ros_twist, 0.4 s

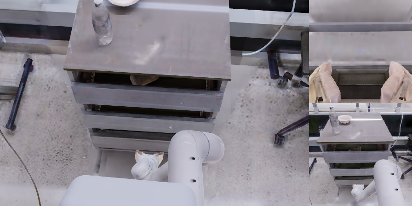R 582 12 -546, 64 1 -77, -1 100 0, 104. Camera -53 -69 1121, 48 4 -88, 9 -100 0

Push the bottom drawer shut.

finished: true
